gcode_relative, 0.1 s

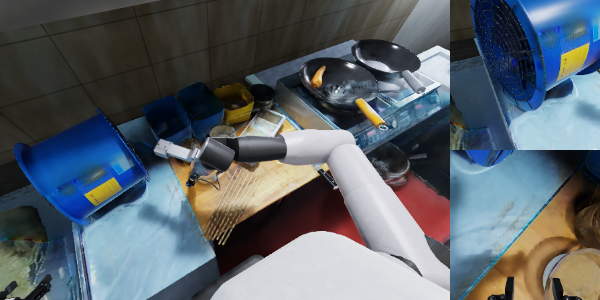R 477 -15 106, 39 18 -90, 63 -77 12, 41. L 361 433 184, 73 -30 -61, -36 -93 3, 70. Camera 113 58 746, 51 -29 -81, -49 -87 0

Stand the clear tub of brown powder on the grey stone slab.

T1 G91 G1 X0.1 Y-0.7 Z-0.3 A0.3 B0.0 C-0.1 S41.5
